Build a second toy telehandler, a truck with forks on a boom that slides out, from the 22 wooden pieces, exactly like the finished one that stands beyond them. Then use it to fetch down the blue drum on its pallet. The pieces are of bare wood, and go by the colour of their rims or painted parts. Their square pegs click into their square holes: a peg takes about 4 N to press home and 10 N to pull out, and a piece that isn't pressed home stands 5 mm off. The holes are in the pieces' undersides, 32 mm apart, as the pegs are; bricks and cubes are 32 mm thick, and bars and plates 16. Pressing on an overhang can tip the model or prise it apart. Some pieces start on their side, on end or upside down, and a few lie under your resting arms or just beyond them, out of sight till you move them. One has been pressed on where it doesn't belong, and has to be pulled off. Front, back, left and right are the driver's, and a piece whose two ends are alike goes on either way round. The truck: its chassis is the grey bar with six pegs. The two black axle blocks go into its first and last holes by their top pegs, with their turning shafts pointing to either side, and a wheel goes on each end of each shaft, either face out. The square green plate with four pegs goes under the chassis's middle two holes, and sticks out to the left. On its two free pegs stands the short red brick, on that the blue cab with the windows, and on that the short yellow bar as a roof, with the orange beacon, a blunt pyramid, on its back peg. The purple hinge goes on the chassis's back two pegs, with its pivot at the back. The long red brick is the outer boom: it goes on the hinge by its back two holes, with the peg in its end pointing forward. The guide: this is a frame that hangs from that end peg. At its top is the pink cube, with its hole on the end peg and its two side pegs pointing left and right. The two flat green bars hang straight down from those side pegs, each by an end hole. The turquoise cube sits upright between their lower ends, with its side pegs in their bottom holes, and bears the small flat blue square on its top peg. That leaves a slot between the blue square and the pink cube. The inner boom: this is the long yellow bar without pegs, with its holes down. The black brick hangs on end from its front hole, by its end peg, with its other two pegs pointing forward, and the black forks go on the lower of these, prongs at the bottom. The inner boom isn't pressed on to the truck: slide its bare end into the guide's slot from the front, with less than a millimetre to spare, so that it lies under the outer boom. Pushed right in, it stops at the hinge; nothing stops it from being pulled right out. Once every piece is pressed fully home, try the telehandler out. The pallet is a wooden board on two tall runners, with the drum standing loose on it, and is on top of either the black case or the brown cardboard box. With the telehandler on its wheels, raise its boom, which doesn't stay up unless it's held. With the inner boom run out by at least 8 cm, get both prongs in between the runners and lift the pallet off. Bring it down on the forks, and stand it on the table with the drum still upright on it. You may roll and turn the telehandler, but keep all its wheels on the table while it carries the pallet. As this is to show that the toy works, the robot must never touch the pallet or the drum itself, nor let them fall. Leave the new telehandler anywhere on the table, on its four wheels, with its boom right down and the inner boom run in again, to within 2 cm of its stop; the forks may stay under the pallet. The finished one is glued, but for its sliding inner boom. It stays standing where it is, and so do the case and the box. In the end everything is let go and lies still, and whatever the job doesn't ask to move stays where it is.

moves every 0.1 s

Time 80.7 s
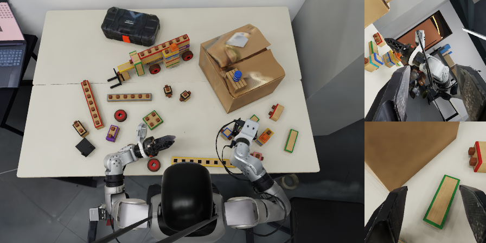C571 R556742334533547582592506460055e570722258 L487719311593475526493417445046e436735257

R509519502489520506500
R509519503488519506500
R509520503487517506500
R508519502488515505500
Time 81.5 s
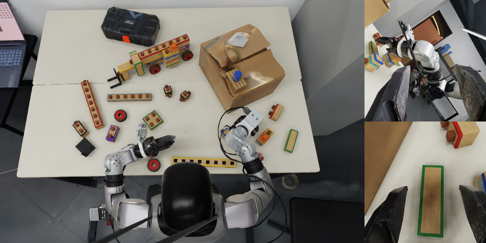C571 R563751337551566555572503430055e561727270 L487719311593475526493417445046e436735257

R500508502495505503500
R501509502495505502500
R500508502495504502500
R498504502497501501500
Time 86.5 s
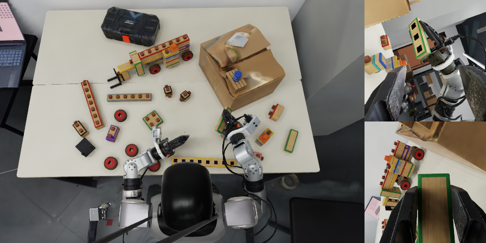C571 R533725337479533592555582483031e555734257 L499727316587476543491407465054e449740253

R475491496514491514490e481510485
R474492496514490514490e480509487
R474494495514490514490
R476496495513490514490
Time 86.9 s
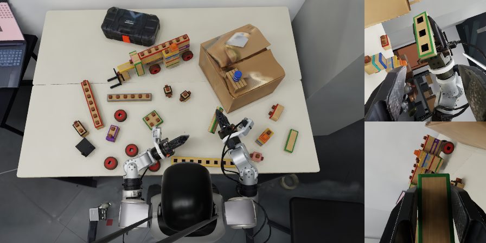C571 R525722337465511593540592504031e548737252 L499727316587476543491407465054e449740253

R473496495513489514490
R473497494512490513490
R476498494511491512490
R480498495509492510490
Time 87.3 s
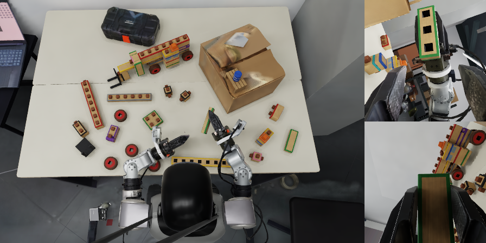C571 R517720336456491589524595522031e544739250 L499727316587476543491407465054e449740253

R487499496505495506490
R488500496503496505490
R487499495504495506490
R486500495504495506490
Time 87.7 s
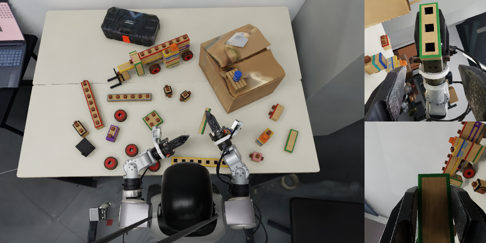C571 R514719336453483587518594528031e543739250 L499727316587476543491407465054e449740253

R487500495504495506490
R487499496504495506490
R488500496504496506490
R491500496502497504490
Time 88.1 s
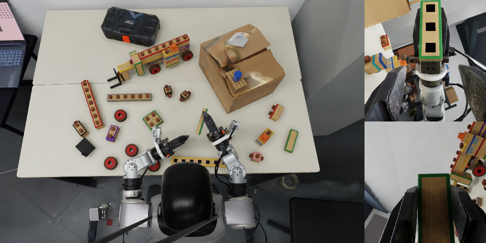C571 R512719335452476584512593534031e541739250 L499727316587476543491407465054e449740253

R493500496501498503490
R494500496
R495501497
R495501497
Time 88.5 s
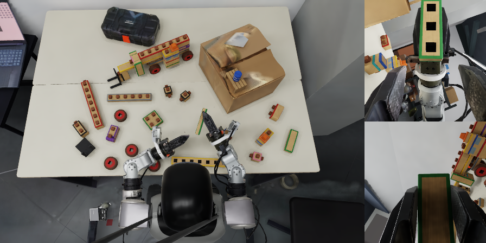C571 R512719335452475584511593535031e541739250 L499727316587476543491407465054e449740253

R495501497
R496500497
R498499498
hold
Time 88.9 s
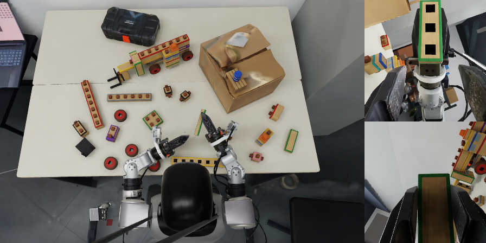C571 R511720335451475584510594534031e541739249 L499727316587476543491407465054e449740253

hold
hold
hold
hold
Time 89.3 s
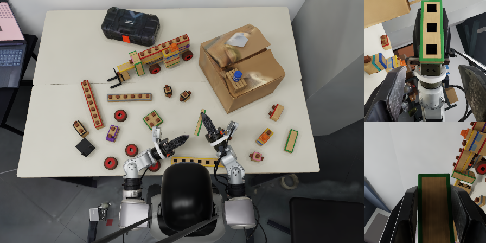C571 R511719334451474583510593534031e541739249 L499727316587476543491407465054e449740254

hold
hold
L507498505
L512496509501501500500
L514496510
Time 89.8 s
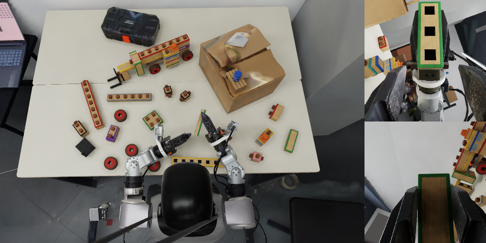C571 R511719334451474583509593534031e541739249 L502725317587474542490407464054e451740256

L510499508
L509501506
L509501505
L508501505
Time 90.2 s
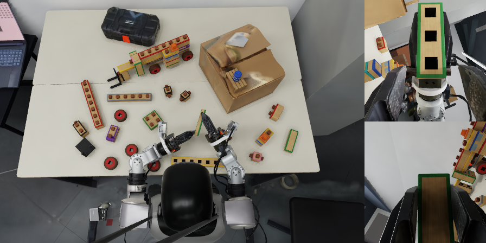C571 R511719334451474583509594534031e541739249 L505724319587475542490407464054e452740258

L507501505
L508500505
L508500504
L506501503
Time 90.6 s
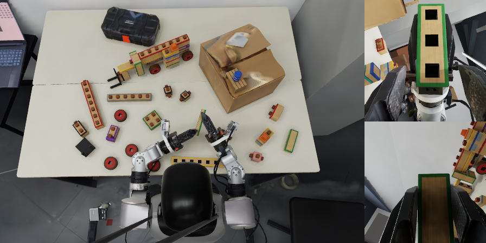C571 R510719334451474583509594534031e541739249 L507724321587475542491407464054e454740259

L503502502
L502502501
L501501501500500501460
L501501501500500501460
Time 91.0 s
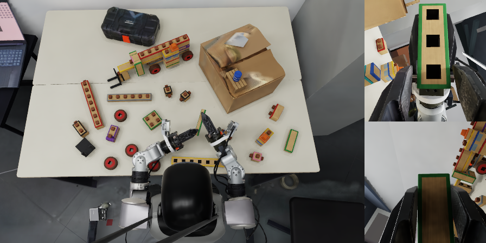C571 R511719334451474583509594534031e541739249 L508724321587475542491407464036e454740260

L501501501500500501460
L501501500500500501469
L501501500500500501469
L500501501500500501469
hold
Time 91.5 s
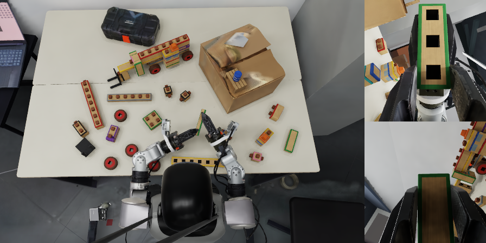C571 R511719334451474583509594534031e541739249 L508724321587475542491407464031e454740260

hold
hold
hold
R500501500500499499516
R500500500500499500516
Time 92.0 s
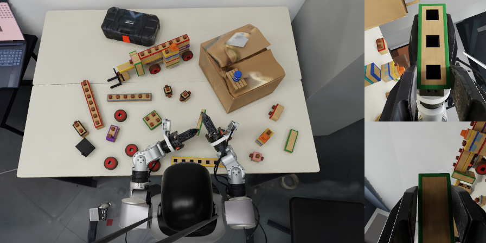C571 R510719334450475583510593534038e541739249 L508724321588476542492407464031e454740260

R499500500500500500513
L500497499
L500498499
L500498499
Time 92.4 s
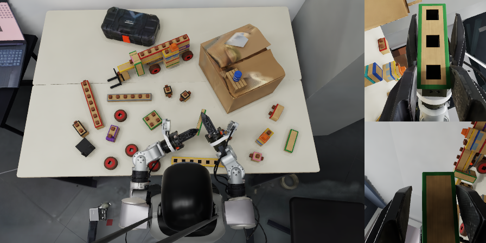C571 R510719334451474583509594534045e541739249 L508724321588476542492407464031e454740260

hold
R504502495 L485501497502502503490
R507504490 L471503494503504507490
R508503486 L464503493503505509490
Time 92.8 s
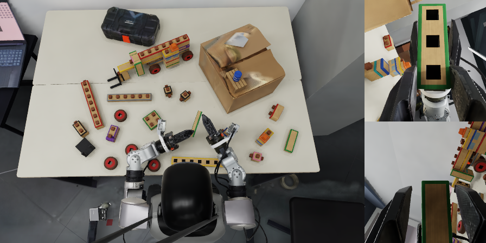C571 R512721332451475584510594533045e542739247 L502726320590481539497407463031e449739261

R513495488501504500500 L464503491505506511490
R518488490501507500500 L464505490506507514490
R524481501501513500500 L466509489507508518490
R527478510501517499500 L470511491508507519490
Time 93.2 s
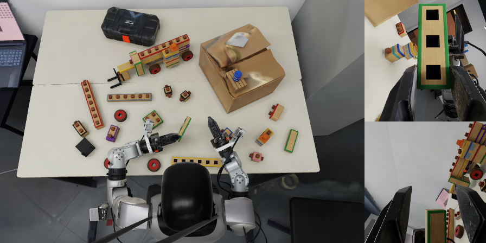C571 R517717331459475588514593533045e541739243 L490729316596496529510411456031e436734262

R527480518500520500500 L474513492509506519490
R526485521500521499500 L477513492510506519490
R526495520500522501500 L480514494510505520490
R527504517500522502500 L482513496511504520490
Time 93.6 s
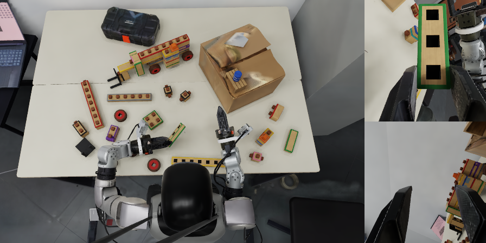C571 R527712337483474595520593530045e535740247 L482733313596516521525420445031e428728262

R518508510499514501500 L486514498511504520490
R507504504499506499500 L489514499512503520490
L492515501512503520490
L495514503513502520490
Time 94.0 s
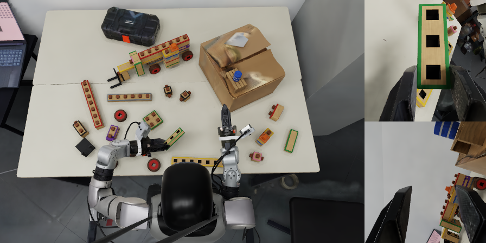C571 R530713339492475596522594527045e532740248 L480738311593533518537433435031e425724262

L499516505513502520490
L502515507515501520490
L506515509515501520490
L510515510515501520490
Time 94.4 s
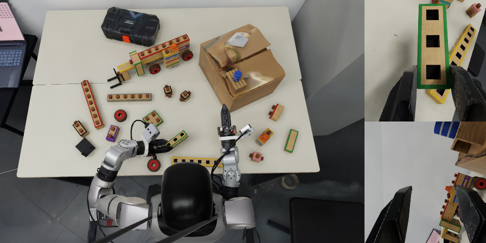C571 R530713339492475596523594527045e532740248 L482744311584550520546453425031e425724263

L516516511515501520490
L519518512515500520490
L524517513515499518490
L525516514514499517490
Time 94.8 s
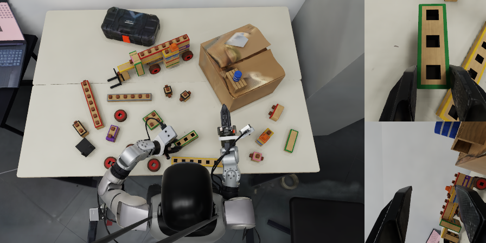C571 R530713339491475596523594527045e532740248 L493750314572564528551479417031e432727270

L519513513511499514490
L515510511508498510490
L512508510506497507490
L512506510505497506490e512500510
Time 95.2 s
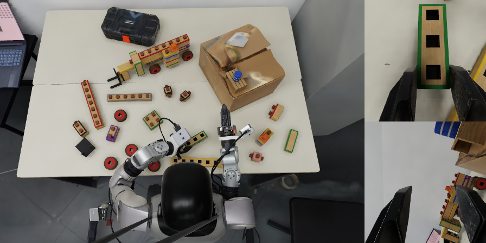C571 R530713339491475596523594527045e532740248 L501753316565569533551492415031e440729275

L509504510505497505490e508498510
L508503507503498503490
L508502506502498502490
L506500507503498502490
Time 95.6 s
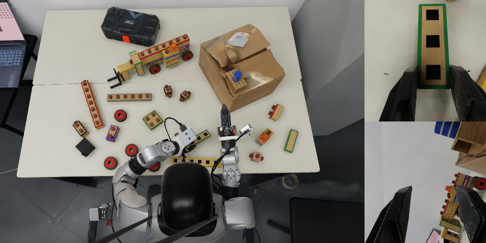C571 R530713339491475596523594527045e532740248 L504755317561571535552497415031e442729278

L504501507503498502490
L504500507503498502490
L504500509503497502490
L502499509503497501490
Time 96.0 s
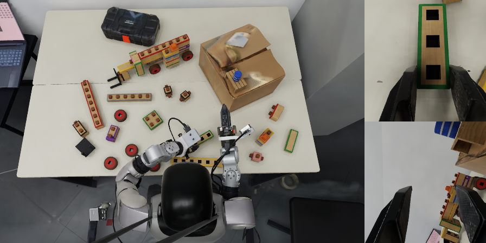C571 R530713339491475596523594527045e532740248 L507755317561571535551499414031e445729278

L497499509502497501490e498496504
L497498508502497500490e496496503
L499497506
L499497505
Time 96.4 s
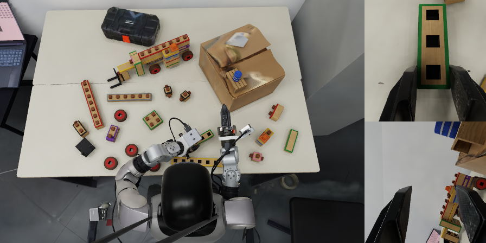C571 R530713339491475596523594527045e532740248 L507755318560571536552500415031e445729279

L498497506
L498497505
L498498504
L499499503
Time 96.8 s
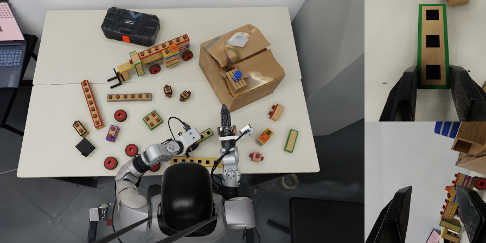C571 R530713339491475596523594527045e532740248 L507755319560571538553500415031e445729279

hold
hold
hold
hold
L500504500
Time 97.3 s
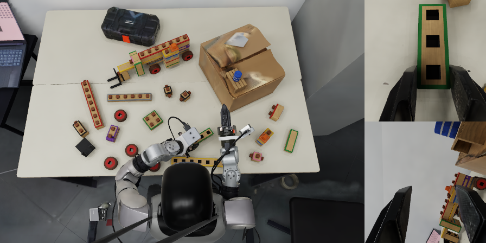C571 R530713339491475596523594527045e532740248 L507755319560571538554501416031e444729279

L500508500
L500510499
L499511499
L500511499
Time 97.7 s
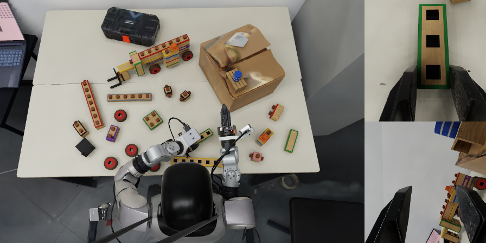C571 R530713339491475596523594527045e532740248 L507757319560570538553500415031e444729279

L500511499
L499510499
L499507499
L499504499
